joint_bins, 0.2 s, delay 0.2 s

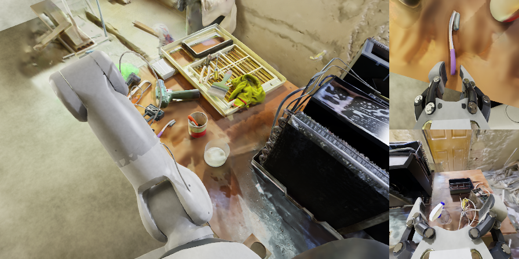R joints -57 -30 107 -122 -17 11 78, 457 -349 401, 93 26 -27, 26 -96 -1, 126. L joints 66 41 27 -118 -15 -5 26, 20 632 23, 43 38 -82, 58 -81 -7, 30. Camera -22 79 865, 20 52 -83, 93 -36 0

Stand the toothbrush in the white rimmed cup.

128 128 128 128 128 128 128 255 128 127 128 128 127 129 128 0
